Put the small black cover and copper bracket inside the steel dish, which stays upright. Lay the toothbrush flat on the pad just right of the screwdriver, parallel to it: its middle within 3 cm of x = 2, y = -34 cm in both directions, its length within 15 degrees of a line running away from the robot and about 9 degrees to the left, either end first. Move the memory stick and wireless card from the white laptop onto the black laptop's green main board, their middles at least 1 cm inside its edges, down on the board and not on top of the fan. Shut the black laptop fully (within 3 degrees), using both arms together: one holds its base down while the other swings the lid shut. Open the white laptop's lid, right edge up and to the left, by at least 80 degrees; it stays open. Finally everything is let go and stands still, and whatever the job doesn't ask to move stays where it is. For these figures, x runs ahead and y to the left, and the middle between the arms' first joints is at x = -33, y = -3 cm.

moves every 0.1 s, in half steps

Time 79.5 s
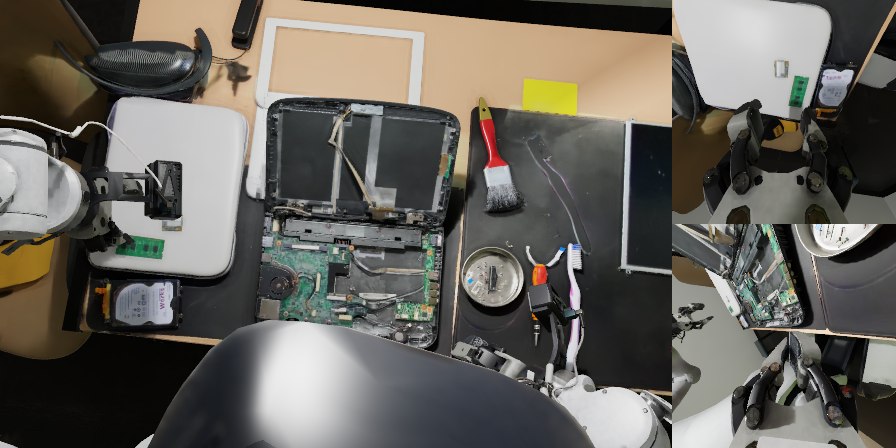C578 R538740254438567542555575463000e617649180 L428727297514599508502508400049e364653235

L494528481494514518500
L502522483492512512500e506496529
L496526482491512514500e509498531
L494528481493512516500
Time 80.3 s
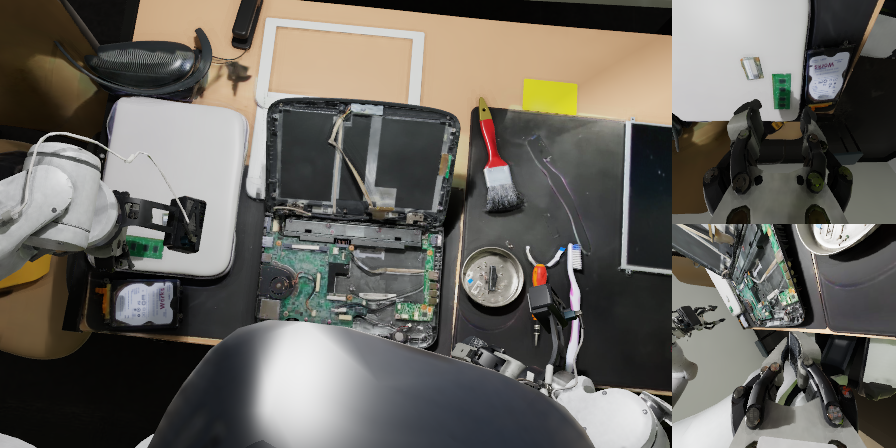C578 R538740254438566542555575463000e617649179 L427736291500600500489500401049e367653243

L498514502
L500516500
L502516498e502494510
L499516496498502502500e501490514
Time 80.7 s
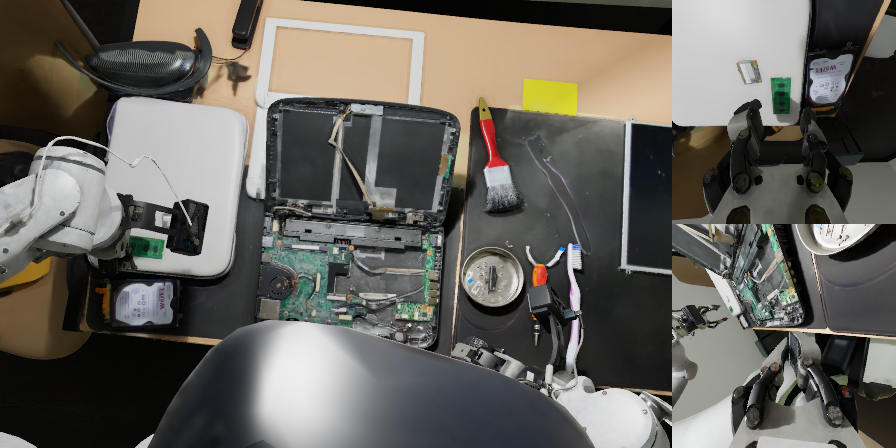C578 R538740254438566542555575463000e617649179 L427740291500600500489500401049e367654244

L496508501
hold
hold
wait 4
L500506500
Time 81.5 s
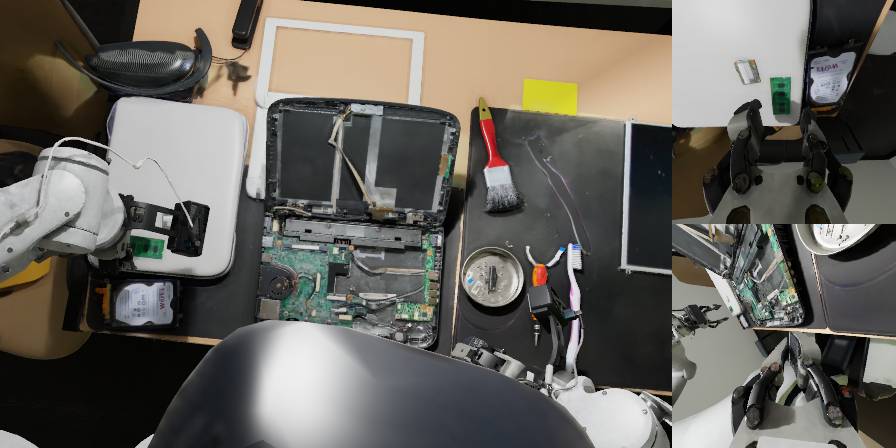C578 R538740254438566542555575463000e617649179 L426740291499600500488500401049e367653245

L500512502
L502512500
L503514497
L503516497e502496508
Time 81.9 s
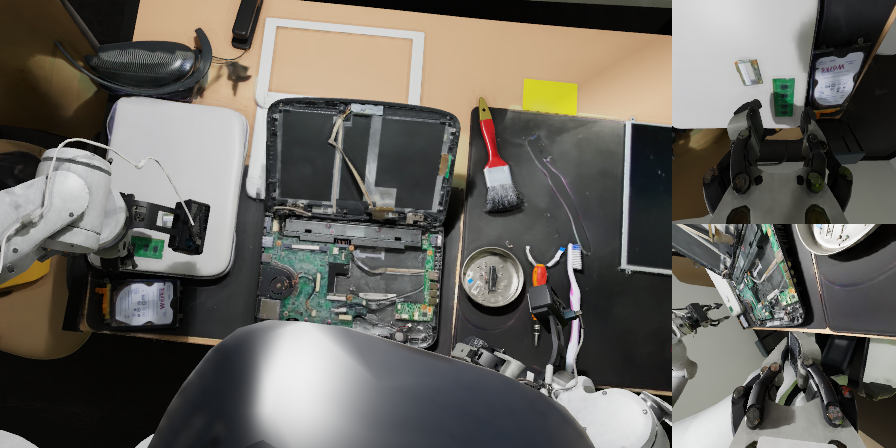C578 R538740254438566542555575463000e617649179 L427743291499600500489500401049e368654245

L503514495e500492508
L498510500
L500512500
L502512498
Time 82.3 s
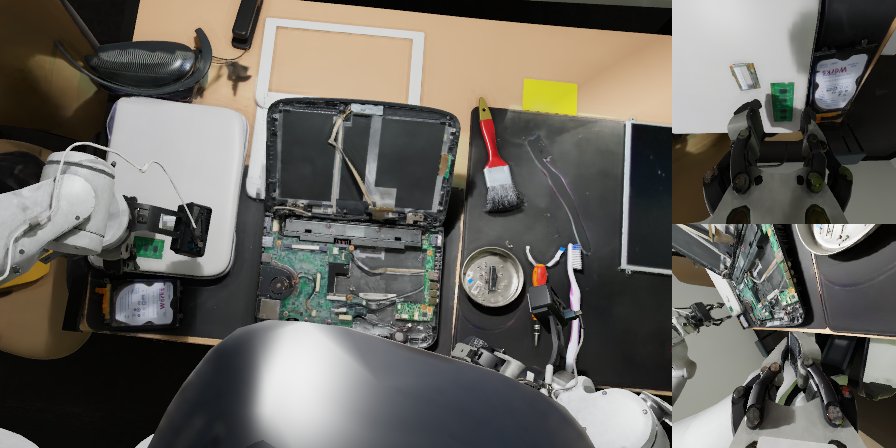C578 R538740254438566542555575463000e617649179 L426745291498600501488500401049e368654246

L503512497
L501512496
L503512495
L503510495
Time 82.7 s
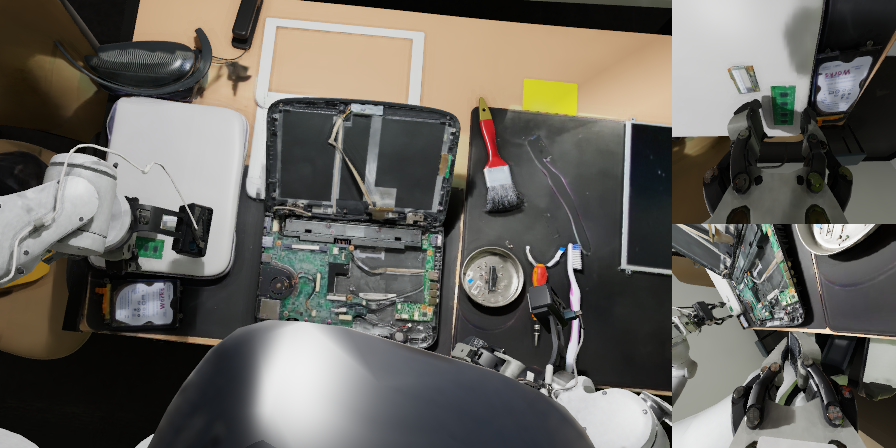C578 R538740254438566542555575463000e617649179 L426747292498600501489500401049e369655246

L503510495e499494506
L501508496e499492506
L500500500
hold
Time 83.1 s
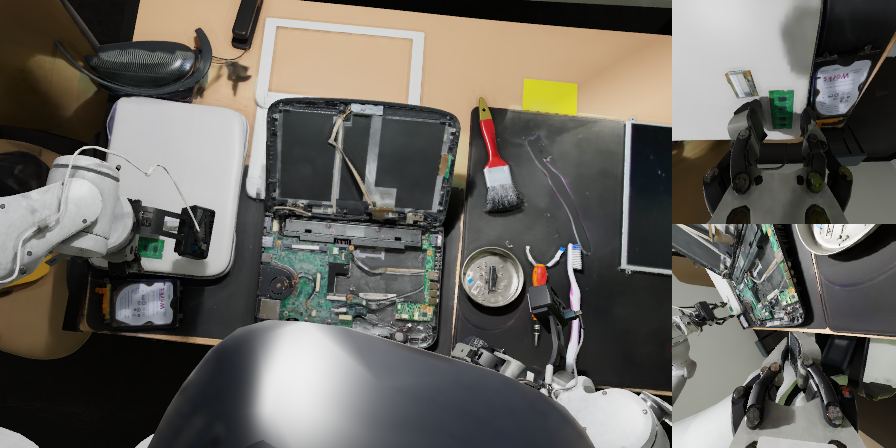C578 R538740254438566542555575463000e617649179 L427748291499600500488500401049e369655247

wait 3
L500498500
L500498500500500500460
L500498500500500500460
L500500500500500500464
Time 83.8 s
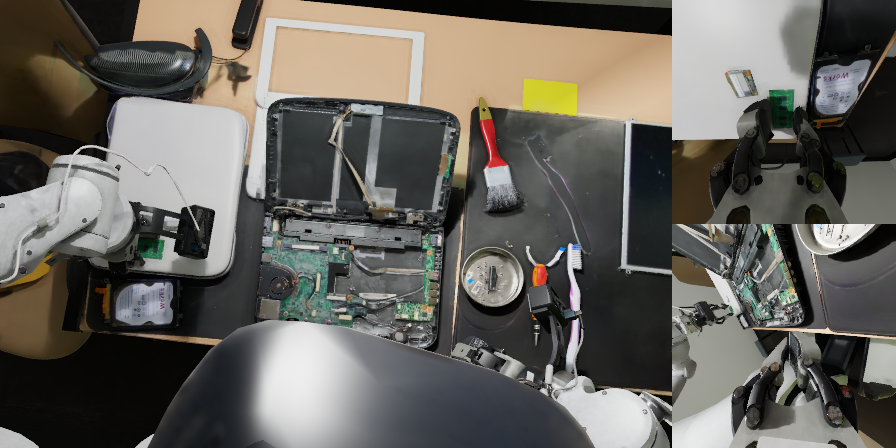C578 R538740254438566542555575463000e617649179 L427748291499600500489500401028e369655247

L500500500500500500473
L500500500500500500473
L500500500500500500473
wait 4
L508474498
L513450495
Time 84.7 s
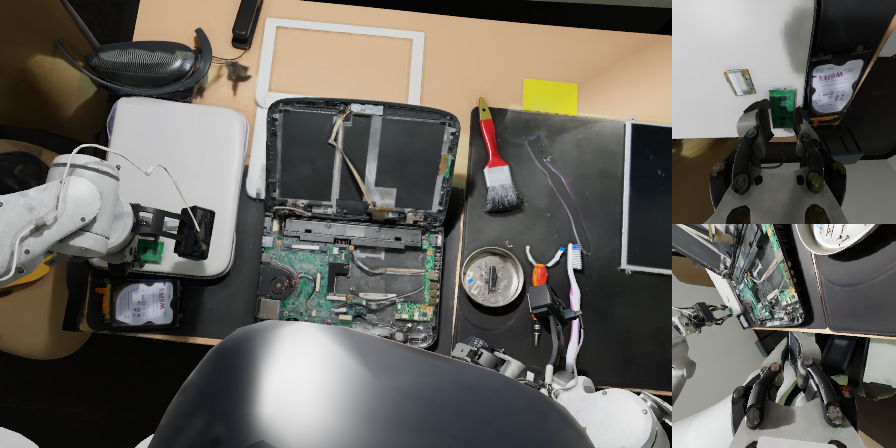C578 R538740254438566542555575463000e617649179 L428745290498600499489499401028e369655248

L541460493
L562484484
L574498475
L572500476500500498490
